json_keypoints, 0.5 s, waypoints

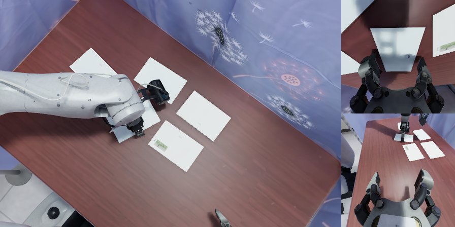R 261 -204 104, 25 90 -35, 96 -26 0, 100. L 388 118 11, 0 0 -100, -43 -90 0, 99. Camera 311 -64 956, 16 10 -98, 58 -81 1
{"right": {"points": [231.9, -312.1, 146.5, 203.5, -187.8, 104.5, 319.5, -219.5, 104.5]}, "left": {"points": [387.1, 117.7, 130.6, 361.9, 63.9, 10.5, 413.3, 171.8, 10.8]}}

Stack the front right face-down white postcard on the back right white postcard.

{"right": {"points": [231.3, -312.1, 146.3, 202.9, -187.8, 104.3, 318.9, -219.6, 104.0]}, "left": {"points": [387.1, 117.7, 165.6, 361.8, 63.3, 45.5, 413.8, 171.8, 45.6]}}
